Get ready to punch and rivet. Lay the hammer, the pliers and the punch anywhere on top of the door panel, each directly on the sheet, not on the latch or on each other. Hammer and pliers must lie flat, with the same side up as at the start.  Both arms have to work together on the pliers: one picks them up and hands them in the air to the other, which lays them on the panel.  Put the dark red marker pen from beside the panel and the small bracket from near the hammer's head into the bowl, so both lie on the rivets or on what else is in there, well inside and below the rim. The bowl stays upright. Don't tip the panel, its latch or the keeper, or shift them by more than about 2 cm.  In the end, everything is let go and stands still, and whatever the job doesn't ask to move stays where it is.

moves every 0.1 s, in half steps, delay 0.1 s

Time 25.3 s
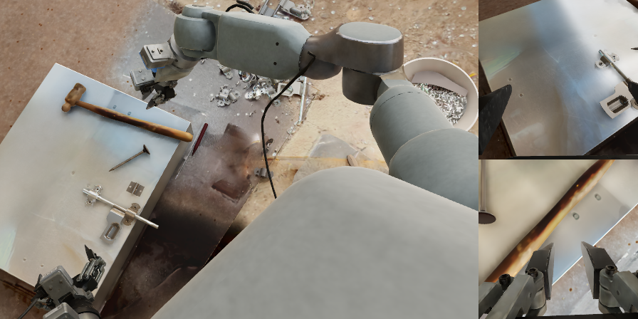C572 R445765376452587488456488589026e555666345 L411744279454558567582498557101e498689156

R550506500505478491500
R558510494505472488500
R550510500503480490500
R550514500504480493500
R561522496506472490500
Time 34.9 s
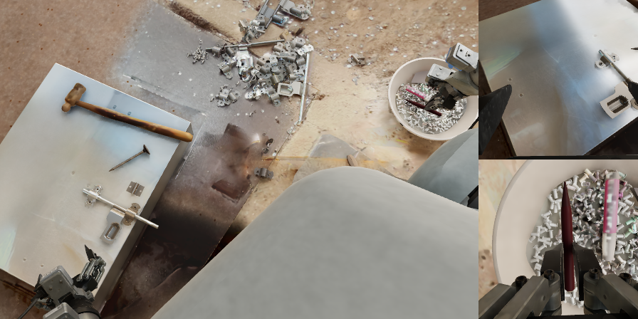C572 R624783382480598509545501589009e621631333 L411744279454558567582498557101e498689156

R510518506
R507520504
R508516506
R506512508
R505512507
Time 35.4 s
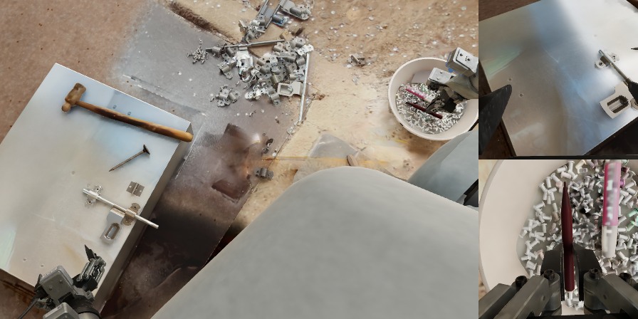C572 R626787382480598509546501589009e621637331 L411744279454558567582498557101e498689156

R505512507
R505510507
R505506507501502498514
R503500505501502498514
R502500504501500498511
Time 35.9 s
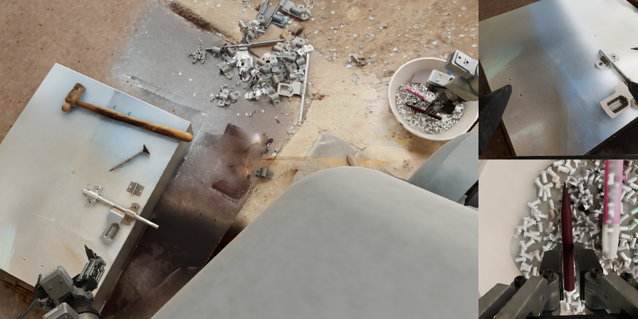C572 R627790382481598509546501589015e620640330 L411744279454558567582498557101e498689156

hold
hold
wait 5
R494462498
R488426495
R456422481499494502500
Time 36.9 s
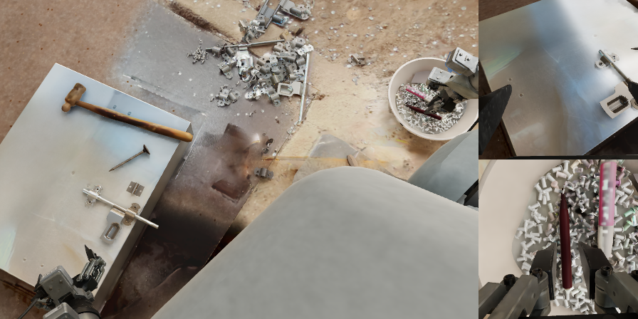C572 R627785383482598510546499589021e621635331 L411744279454558567582498557101e498689156

R418440460497492503500
R406474453496494505518
R414498456496494505518
R419508463497494503513
R443502481
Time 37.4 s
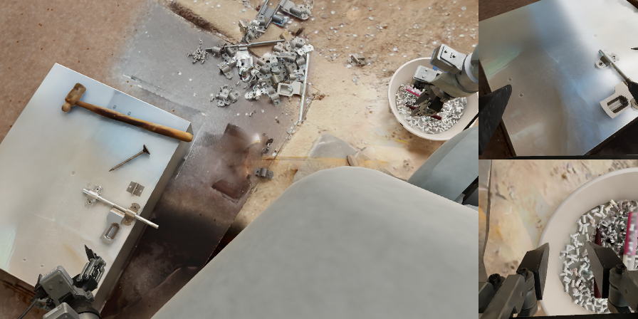C572 R611775376481598509542500591037e622618334 L411744279454558567582498557101e498689156

R443502481
R438506477502498501500
R422506471500496503500
R443504478
R441504480499496504500
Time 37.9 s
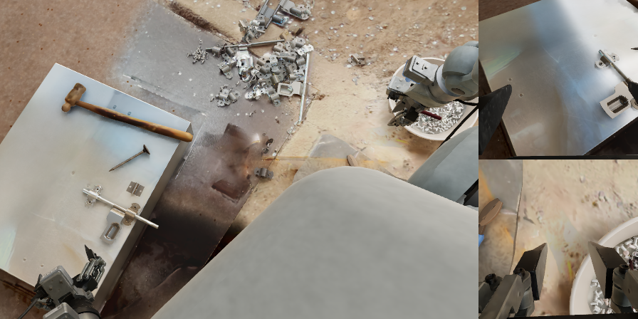C572 R596776371480598509540500592039e622618334 L411744279454558567582498557101e498689156

R436506477
R422508471500496503500
R441504480
R441504480
R437506479500496500500
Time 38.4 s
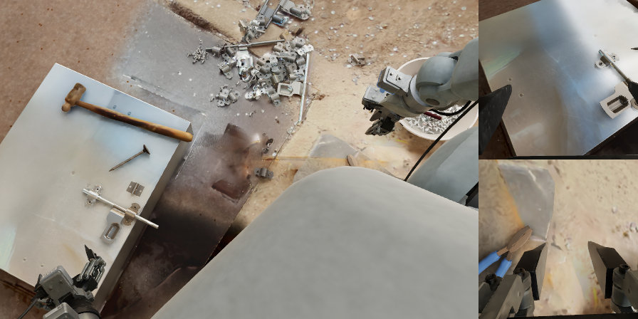C572 R583778366480598508538500593039e622621334 L411744279454558567582498557101e498689156

R419506472499494504500
R443502481
R444502482
R437506479500498500500
R419506472500496503500
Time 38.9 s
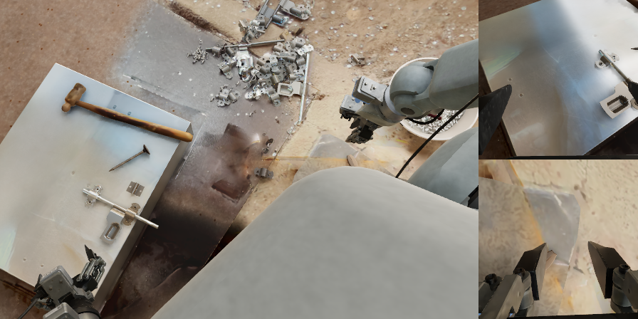C572 R569779360479598508536500593039e621625334 L411744279454558567582498557101e498689156

R443502481
R444502482500496503500
R439504480e501540490
R422506471500496503500e496548489
R446504478
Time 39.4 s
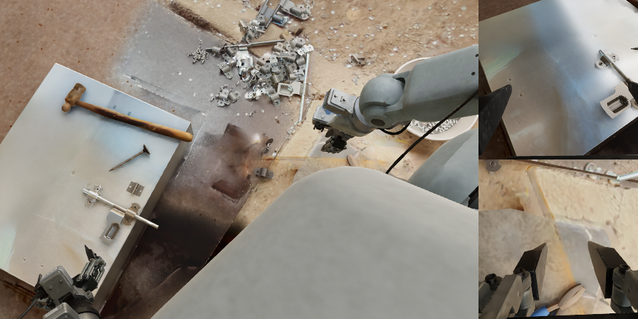C572 R553781355478597508533500595039e620634333 L411744279454558567582498557101e498689156

R446504481
R439504480500496500500
R424504473499496504500
R445502485
R449504483499498502500
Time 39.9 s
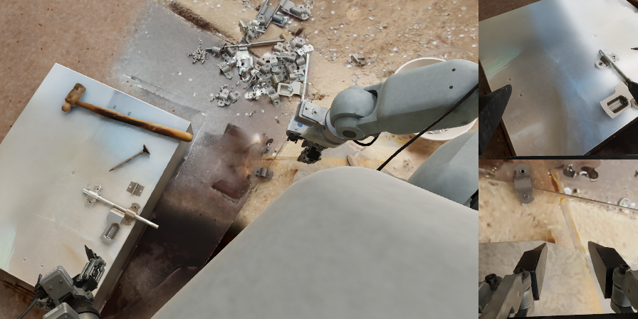C572 R539782349477597507530501595039e617644332 L411744279454558567582498557101e498689156

R439506480500496500500
R428508476
R447506482500498503500e473526511
R462514489502496501500e473518514
R473522495
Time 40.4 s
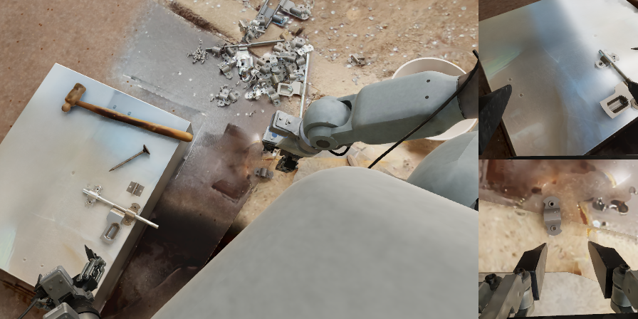C572 R526784344477597506528501596039e612653332 L411744279454558567582498557101e498689156

R478524492
R485520496
R487518497500498500500e480506512
R488514498e480500517
R492512501
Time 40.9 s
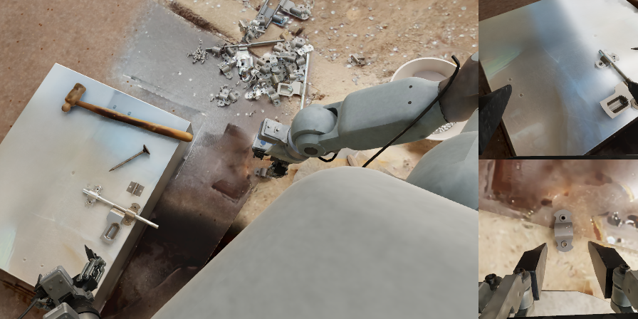C572 R520789342476597506526500596039e607657333 L411744279454558567582498557101e498689156

R490512499
R488512498
R490510499e484500513
R496506499e487494513
R500504503
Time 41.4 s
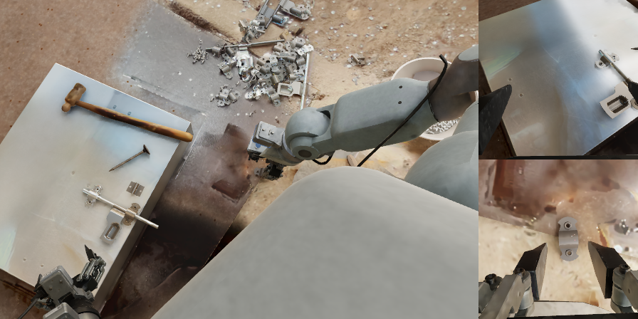C572 R518791341476597506526501597039e604658335 L411744279454558567582498557101e498689156

R503502503
hold
hold
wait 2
R499522502
R497542503
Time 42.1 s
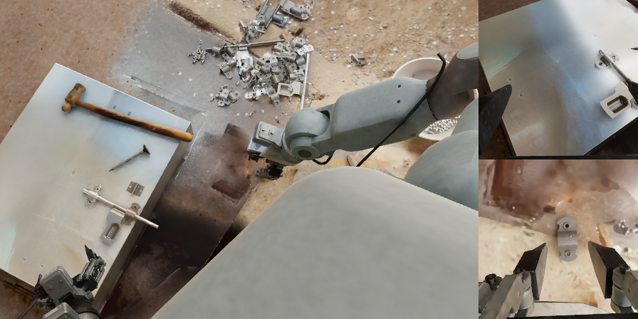C572 R518792342476597506526500597039e603658336 L411744279454558567582498557101e498689156

R500540500
R503528503
R500518503e484500510
R500512500e484496513
R500504503500498500461
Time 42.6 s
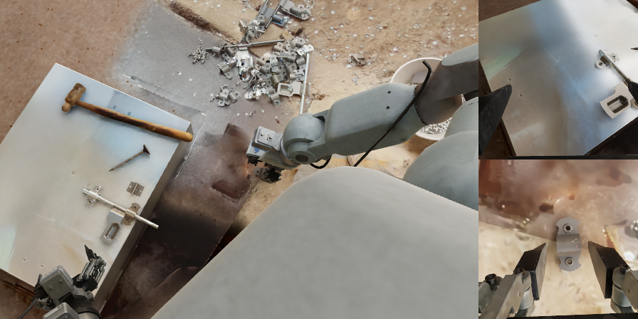C572 R517799342476597506526501596039e599662336 L411744279454558567582498557101e498689156

R500502500500498500461
R500500500500500500472
R500500500500500500482
R500500500500500500482
R500500500500500500482
R500484500
R500468500
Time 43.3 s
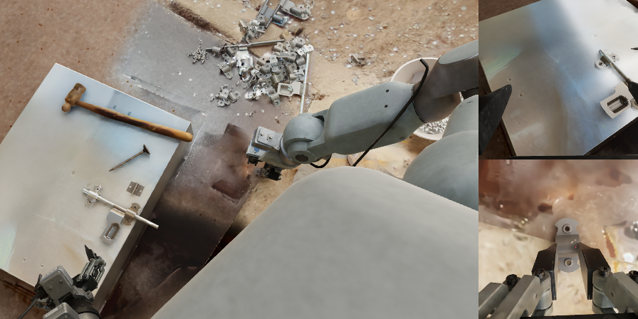C572 R518799342476597506526501597019e599661337 L411744279454558567582498557101e498689156

R494446500
R491432498
R490454499
R491482498e501486508
R497496495e496494507
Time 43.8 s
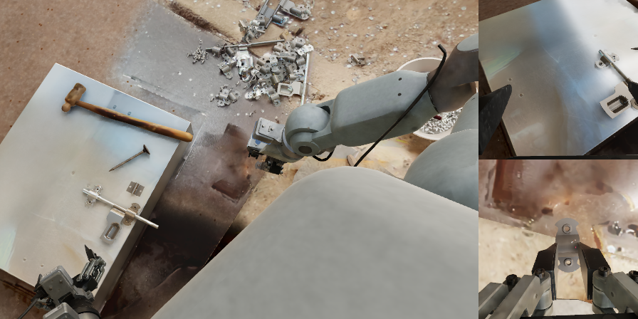C572 R518789343476597506526500597019e603655338 L411744279454558567582498557101e498689156

R498498499
hold
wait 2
R525490508
R553482518500504500490
R557486519
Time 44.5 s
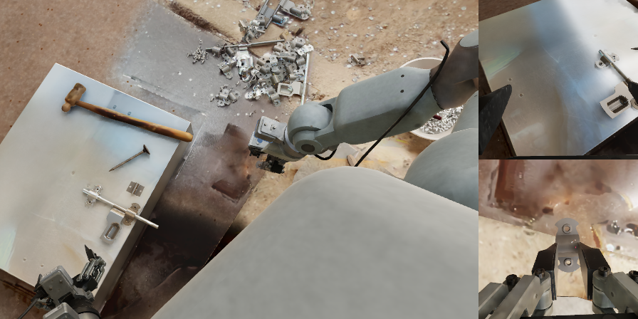C572 R520787344476597506526501596019e604652339 L411744279454558567582498557101e498689156

R553484511500504500490
R558480515499506502490
R573480519498506499490
R545486512
R546486510500504500490
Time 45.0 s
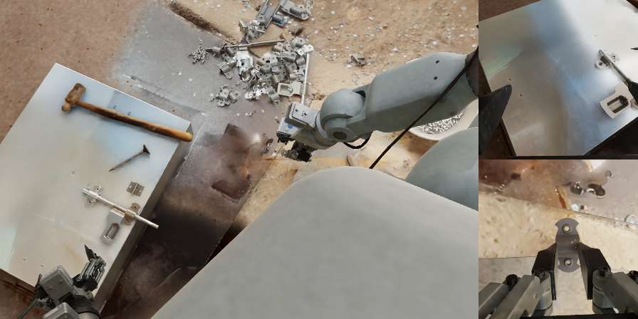C572 R535782349476597508531500595019e612640338 L411744279454558567582498557101e498689156

R555482512
R574482520500504497490
R548488511
R548488511498504499490
R558484515498506499490
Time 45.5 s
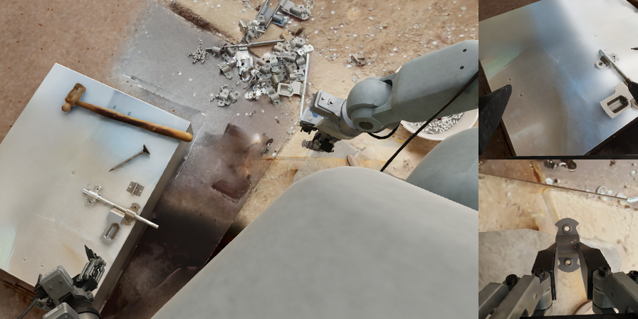C572 R547778353476597508534500594019e617631337 L411744279454558567582498557101e498689156

R574482523501506498490
R551490514
R554494514498504499490
R561492517498506499490
R580492526500506497490
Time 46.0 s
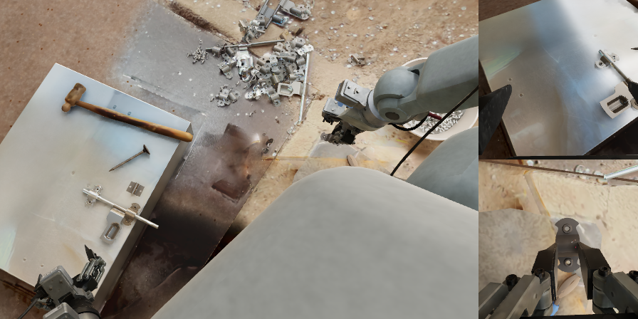C572 R560774358476597509537501593019e620622335 L411744279454558567582498557101e498689156

R555496515
R557498516500504497490
R564500520501506498490
R582500527501508498490
R557502516
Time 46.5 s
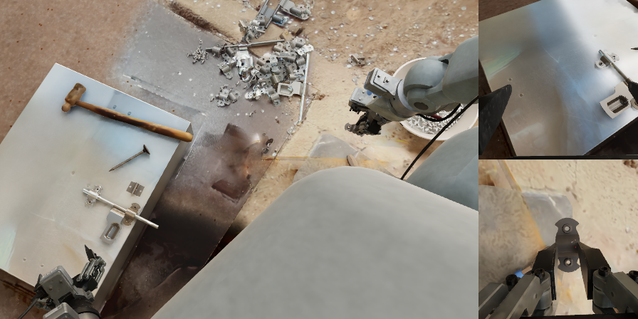C572 R575772363476597510541501591019e621616334 L411744279454558567582498557101e498689156

R557502519500504497490
R564502520498504499490
R582502527501506496490
R560502519501504496490
R557502516500504497490
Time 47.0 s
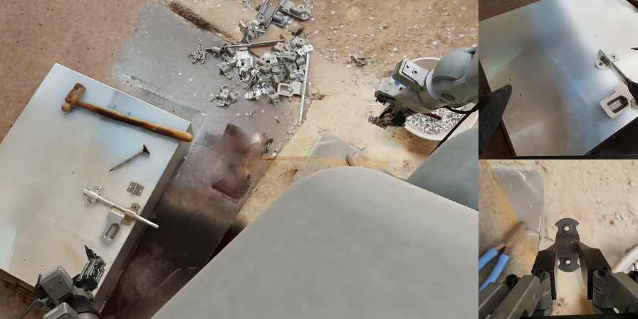C572 R590773368477597511545501589019e622614334 L411744279454558567582498557101e498689156

R566502521500506500490
R582504527501506498490
R560502519
R558502518500504497490
R564502520498506499490
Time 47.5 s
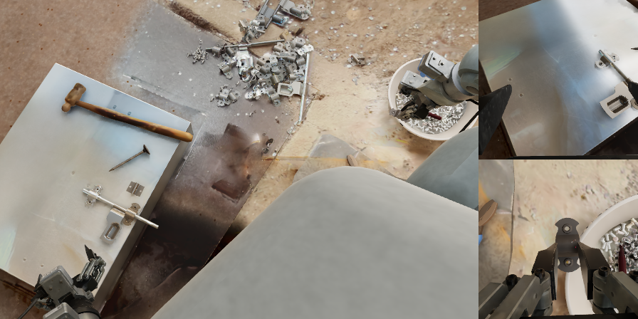C572 R603773373477597512548501588019e622614334 L411744279454558567582498557101e498689156

R580502526500506497490
R560502519
R558502518501504498490
R564502520500506500490
R583502525500506497490
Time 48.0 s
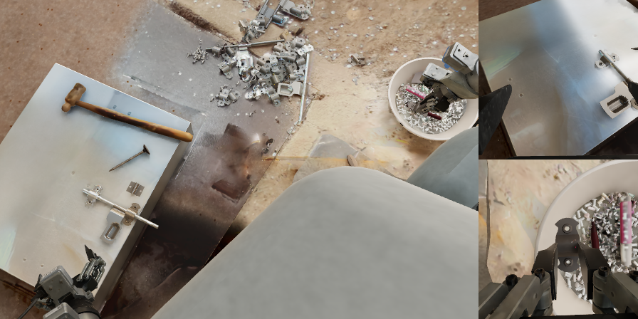C572 R617773377477597512552502585019e621617334 L411744279454558567582498557101e498689156

R561500520
R559508520501504496490
R563518521
R577520523500504497490
R557510519
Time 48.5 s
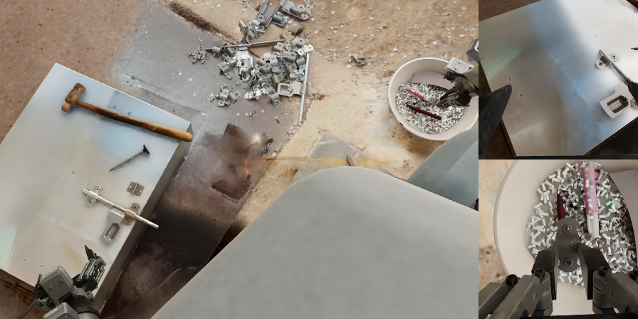C572 R629775382478597512555502584019e621624334 L411744279454558567582498557101e498689156

R541522516
R528536510501502498490
R529540506e497564482
R525518508e502536486
R518514510
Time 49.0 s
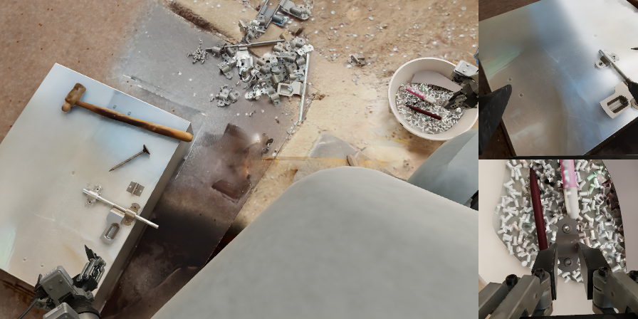C572 R639783384479597513556501583019e619638333 L411744279454558567582498557101e498689156

R510518506
R506522502
R508514506
R508512509
R505512507
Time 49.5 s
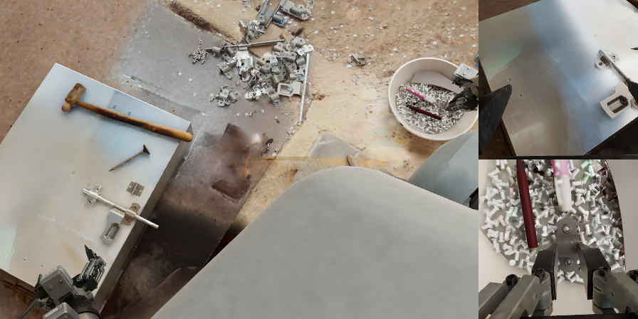C572 R641787385480597513556501583019e618645331 L411744279454558567582498557101e498689156

R503512505
R505510507
R503506505502500501515
R502502507502500501515
R503500505501500498512
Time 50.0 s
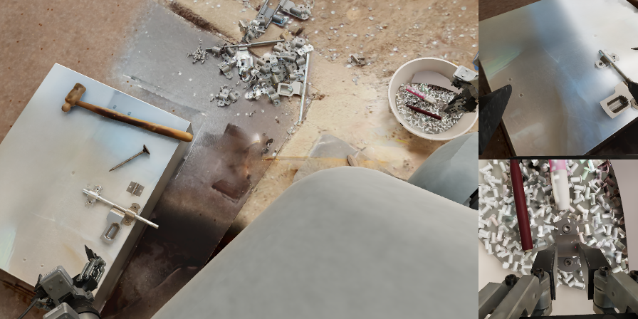C572 R641790385479597513556501583024e616651329 L411744279454558567582498557101e498689156

hold
hold
hold
hold
R495468496498504499500
R491436492498506499500
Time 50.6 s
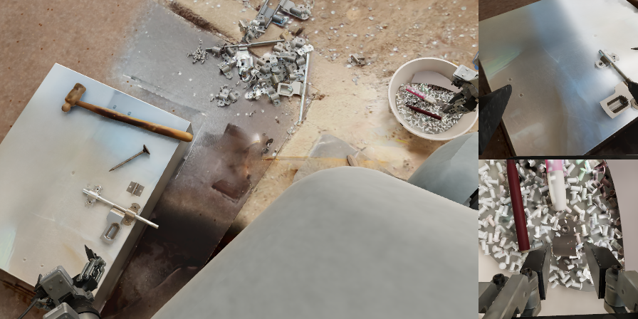C572 R641789386480597514557500582032e616648330 L411744279454558567582498557101e498689156

R468422476496512499500
R440434453491516498500
R421466442490514499512
R416492445492512501512
R420502446493510502508
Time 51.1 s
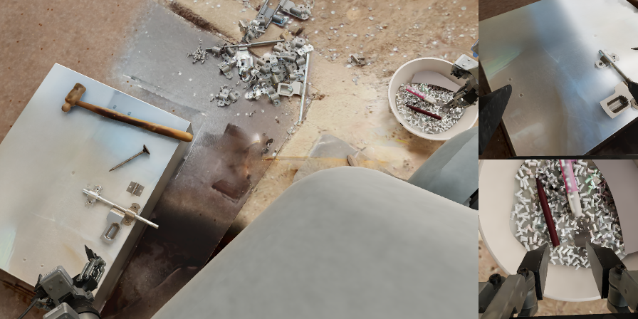C572 R634774380486598513566499575039e621620334 L411744279454558567582498557101e498689156

R426500454494510500500
R428502455496510499500
R427504457496510499500
R428502455494510500500
R429502457496510499500
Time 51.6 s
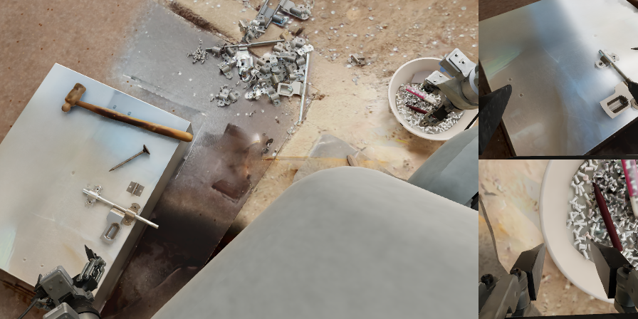C572 R618775369489599510573501568043e622614334 L411744279454558567582498557101e498689156

R431502458496510499500
R429502457496510499500
R431500458496510499500
R431500458496510499500
R431502458496510499500
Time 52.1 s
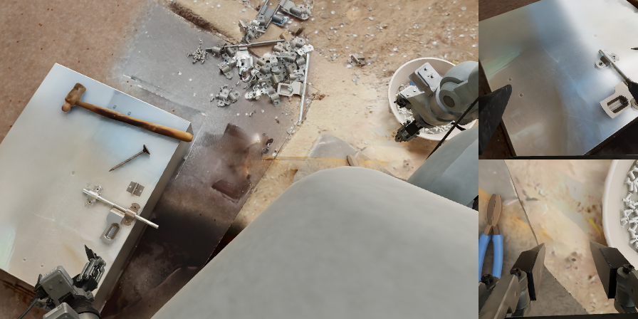C572 R602776358493600507580501560043e622613334 L411744279454558567582498557101e498689156

R429502457496510499500
R431502458496510499500
R433512459496512499500
R435520459496512499500
R441520464496510499500
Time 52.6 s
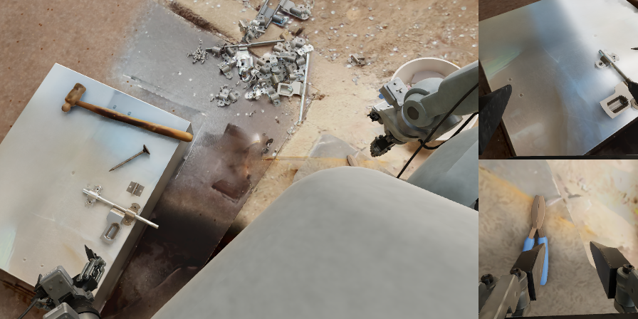C572 R587778348497600504586501551043e621618334 L411744279454558567582498557101e498689156

R461512478497506500500
R479520490498506499500
R491530495500506497500
R491530498498506499500
R497524503e503530490
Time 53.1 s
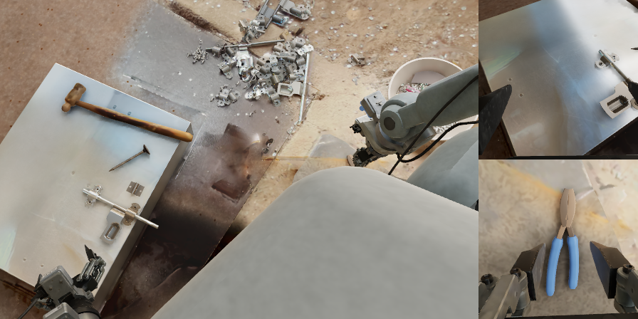C572 R580784343498600501589501545043e620627334 L411744279454558567582498557101e498689156

R498518506500504497500e505526488
R500516500
R500514500500504500500
R500514500
R500514500498504499500
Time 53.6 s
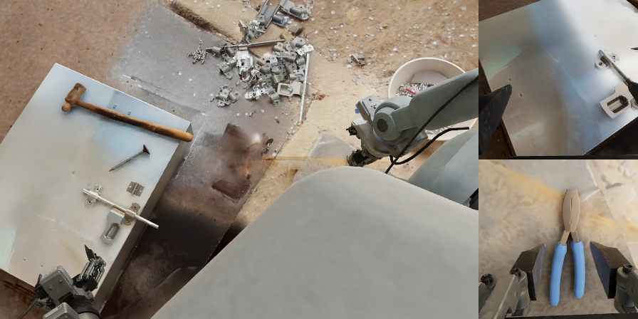C572 R579788343499600501590501543043e620632333 L411744279454558567582498557101e498689156

R498512499
R499506504
R500502506
R500500506
hold
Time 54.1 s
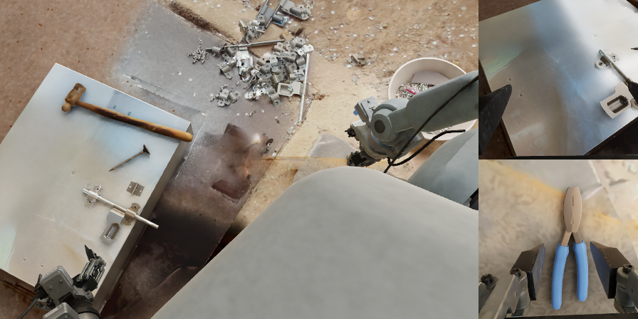C572 R578791342499600500591501541043e620635333 L411744279454558567582498557101e498689156

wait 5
R504524501500506500500
R506546502500510500500
R507544501500510500500
R512532502501508498500
R510520501
